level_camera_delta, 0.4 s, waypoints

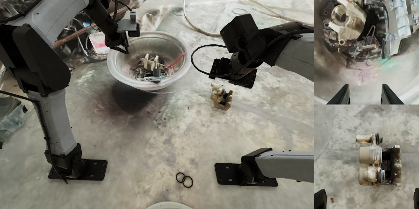R 252 364 366, 18 85 49, 93 1 -37, 87. L -135 333 520, 35 91 24, 8 23 -97, 32. Camera 550, -1 82 57, 100 2 0

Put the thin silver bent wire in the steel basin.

R498510496494500499501 L501497499502500499501
